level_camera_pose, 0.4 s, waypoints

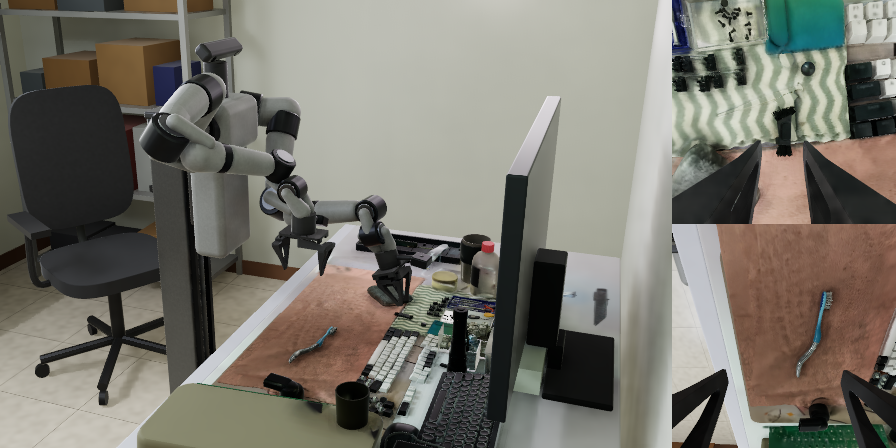R -76 690 1589, -2 100 -1, 94 1 -35, 89. L 165 813 1674, 32 93 -16, -47 1 -88, 33. Camera 863, 0 34 94, 100 0 0
R481672647498600499594501465089 L541703669532593484453501412033

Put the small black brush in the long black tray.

L543712668530594484454499411034
